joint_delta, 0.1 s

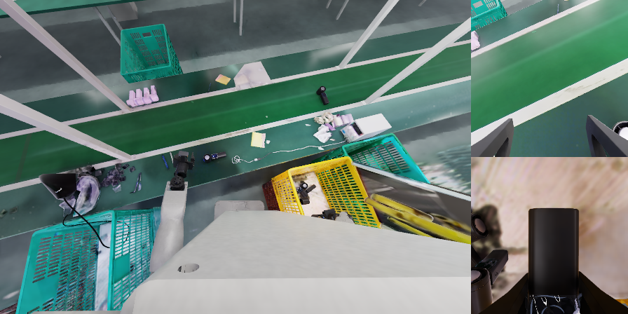R joints 27 -10 -35 66 -69 -35 -31, 70 -599 -97, 1 -15 -99, -99 -17 2, 38. L joints -30 10 8 -105 -6 8 6, 440 337 193, 92 3 -38, -8 -96 -27, 61. Torso joints -102. Base. Camera 162 58 926, 33 -1 -94, 0 -100 1

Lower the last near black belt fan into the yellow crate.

R483481516448490498530462 L500500500500500500500501 B500500500
